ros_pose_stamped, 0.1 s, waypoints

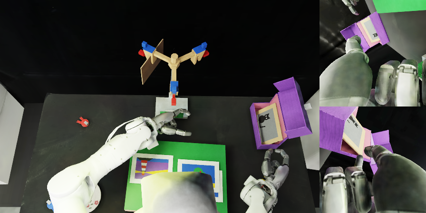R 422 -404 109, 99 5 -15, 0 95 32, 12, tips -43 -87 194, -39 -103 193, -22 -77 99, -1 -79 92, 17 -86 81. L 511 -52 120, -20 -87 -46, 92 -1 -39, 95, tips -60 47 197, -64 158 196, -20 76 100, 0 78 94, 19 84 83. Camera 49 44 1232, 45 1 -90, 2 -100 -1
right_pose: {position: {x: 0.4215, y: -0.4038, z: 0.1090}, orientation: {x: 0.106, y: 0.752, z: 0.123, w: 0.639}}
right_gripper: {position: 0.0121}
right_thumb: {thumb_x: -0.0430, thumb_y: -0.0873, thumb_z: 0.1939}
right_index: {index_x: -0.0395, index_y: -0.1029, index_z: 0.1933}
right_middle: {middle_x: -0.0216, middle_y: -0.0770, middle_z: 0.0994}
right_ring: {ring_x: -0.0013, ring_y: -0.0793, ring_z: 0.0920}
right_little: {little_x: 0.0166, little_y: -0.0856, little_z: 0.0806}
left_pose: {position: {x: 0.5106, y: -0.0519, z: 0.1202}, orientation: {x: 0.532, y: 0.667, z: -0.470, w: 0.225}}
left_gripper: {position: 0.0950}
left_thumb: {thumb_x: -0.0605, thumb_y: 0.0470, thumb_z: 0.1972}
left_index: {index_x: -0.0639, index_y: 0.1584, index_z: 0.1962}
left_middle: {middle_x: -0.0204, middle_y: 0.0759, middle_z: 0.0999}
left_ring: {ring_x: -0.0001, ring_y: 0.0775, ring_z: 0.0939}
left_little: {little_x: 0.0188, little_y: 0.0845, little_z: 0.0830}

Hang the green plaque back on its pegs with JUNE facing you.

right_pose: {position: {x: 0.4214, y: -0.4037, z: 0.1092}, orientation: {x: 0.107, y: 0.752, z: 0.125, w: 0.638}}
right_gripper: {position: 0.0140}
right_thumb: {thumb_x: -0.0426, thumb_y: -0.0880, thumb_z: 0.1934}
right_index: {index_x: -0.0392, index_y: -0.1022, index_z: 0.1929}
left_pose: {position: {x: 0.5511, y: -0.0455, z: 0.0918}, orientation: {x: 0.621, y: 0.701, z: -0.300, w: 0.181}}
left_middle: {middle_x: -0.0204, middle_y: 0.0760, middle_z: 0.0999}
